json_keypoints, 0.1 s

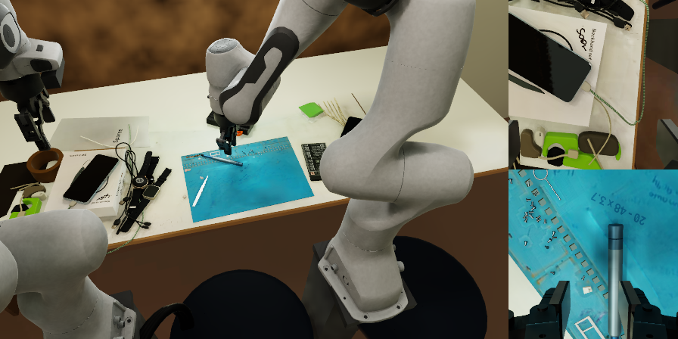R 411 -93 63, 0 0 -100, -83 55 0, 32. L 319 312 304, -4 2 -100, -100 1 4, 85. Camera -337 37 849, 62 -17 -76, -26 -96 0
{"right": {"points": [411.1, -92.8, 183.0, 432.8, -107.8, 63.1, 389.5, -79.1, 62.9]}, "left": {"points": [324.4, 309.6, 423.6, 266.7, 312.4, 306.1, 371.5, 311.6, 301.4]}}

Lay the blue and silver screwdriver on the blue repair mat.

{"right": {"points": [399.1, -92.3, 176.8, 420.6, -106.9, 56.8, 377.4, -78.0, 56.8]}}
